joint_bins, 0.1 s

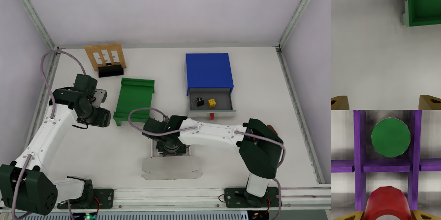R joints 64 102 73 -55 9 64, 169 -8 63, 18 1 -98, 0 -100 -2, 29. L joints -12 73 64 -66 0 -1, 250 256 153, 26 -5 -97, -17 -98 0, 47. Camera -168 6 954, 50 0 -87, -1 -100 -1

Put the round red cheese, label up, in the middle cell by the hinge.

128 128 128 128 128 128 62 128 128 128 128 128 128 131
